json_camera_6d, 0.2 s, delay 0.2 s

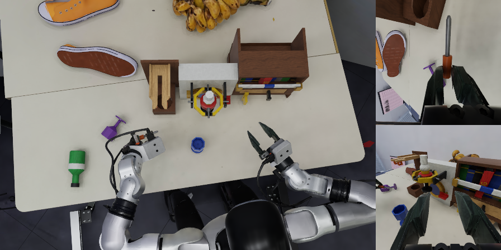R 192 14 917, -59 -77 24, 81 -58 11, 38. L -157 45 1022, 1 -41 91, 31 87 38, 13. Camera 1106, 0 -20 -98
{"right": {"position": [0.192, 0.014, 0.917], "rotation": [-0.052, -0.262, -0.964, 0.807, -0.580, 0.114], "gripper": 0.038}, "left": {"position": [-0.157, 0.045, 1.022], "rotation": [0.949, -0.283, -0.136, 0.314, 0.868, 0.384], "gripper": 0.013}}

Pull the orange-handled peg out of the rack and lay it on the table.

{"right": {"position": [0.192, 0.014, 0.917], "rotation": [-0.051, -0.264, -0.963, 0.806, -0.580, 0.116], "gripper": 0.039}, "left": {"position": [-0.139, 0.090, 1.045], "rotation": [0.903, -0.425, -0.061, 0.428, 0.902, 0.060], "gripper": 0.000}}
